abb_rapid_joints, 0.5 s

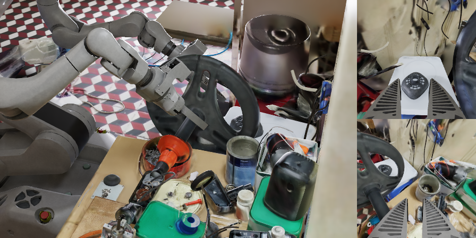R joints -1 -47 -33 -110 37 -79 28, 649 -137 207, 52 38 -76, 71 -69 14, 35. L joints 55 7 -5 -117 -3 54 -9, 637 269 44, 84 -6 -53, -7 -100 0, 74. Camera 994 -1445 1230, -24 76 -60, 95 30 0
T_ROB_R: MoveAbsJ [-1.4,-47.2,-32.9,-110.5,36.7,-78.7,27.8], vmax, fine, tool0;
T_ROB_R: g_MoveTo 35.1;
T_ROB_L: MoveAbsJ [54.8,6.8,-5.1,-116.9,-2.9,54.3,-8.8], vmax, fine, tool0;
T_ROB_L: g_MoveTo 73.8;

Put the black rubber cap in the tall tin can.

T_ROB_R: MoveAbsJ [-42.1,-64.5,2.3,-126.7,58.2,-63.6,22.9], vmax, fine, tool0;
T_ROB_R: g_MoveTo 48.4;
T_ROB_L: g_MoveTo 74.9;
